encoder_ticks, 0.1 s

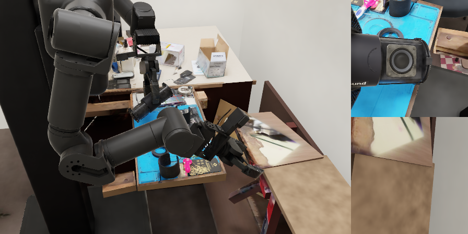R joints 14 -9 -1 -126 -7 54 5, 470 -235 95, 79 11 -60, 14 -99 1, 108. L joints -4 78 -45 -144 -42 -13 -48, 170 100 137, 1 -50 -86, -27 83 -49, 65. Camera 102 -937 836, 12 79 -60, 99 -15 0
2206,1945,2035,614,1972,2663,2101,108,2006,2933,1539,410,1572,1902,1502,65

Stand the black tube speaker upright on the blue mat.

2206,1945,2035,614,1972,2663,2101,108,2052,2972,1522,348,1429,1953,1560,24
